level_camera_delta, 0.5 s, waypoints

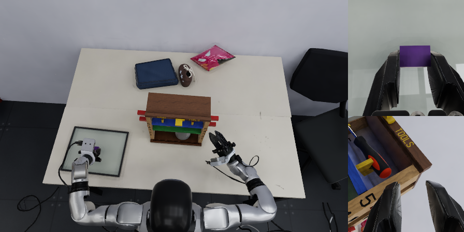R 171 848 313, -59 -47 66, 52 -84 -13, 29. L -346 1062 311, 8 76 65, 99 -1 -11, 26. Camera 1096, 2 91 42, 100 -2 0

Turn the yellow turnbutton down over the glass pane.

R500500500500500500499 L482400462526506527474
